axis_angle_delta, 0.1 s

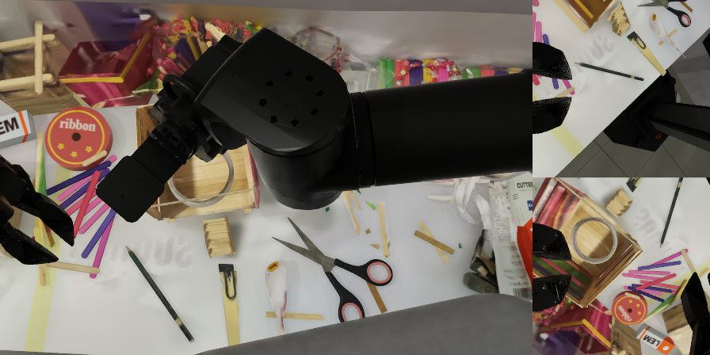R 401 156 206, 19 27 -94, 56 76 33, 17. L 262 316 132, -32 -38 -87, -76 64 0, 22. Camera 153 36 897, 28 2 -96, 6 -100 0

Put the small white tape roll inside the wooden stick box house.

right position: -2.0 -3.8 2.7; rotation: -0.29 0.24 -0.93 5.3; gripper: 1.8
left position: 0.0 0.0 0.0; rotation: 0.23 -0.86 -0.45 0.1; gripper: 2.2
